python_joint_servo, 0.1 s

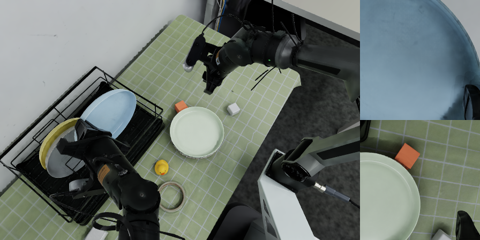R joints -12 85 -52 -7 40 -20, 316 -392 216, 32 -15 -94, 17 -96 21, 22. L joints -52 112 -82 -81 -36 -61, 441 -61 330, 93 -27 -27, 37 51 78, 3. Camera 179 -13 773, 21 -35 -91, -84 -55 2
right.servo_j([-0.217, 1.482, -0.912, -0.130, 0.696, -0.358])
right.gripper.move(0.022)
left.servo_j([-0.904, 1.952, -1.428, -1.410, -0.624, -1.073])
left.gripper.move(0.003)

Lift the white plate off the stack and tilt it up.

right.servo_j([-0.333, 1.617, -0.949, 0.027, 0.786, -0.491])
right.gripper.move(0.023)
left.servo_j([-0.902, 1.988, -1.437, -1.391, -0.747, -0.888])
left.gripper.move(0.000)
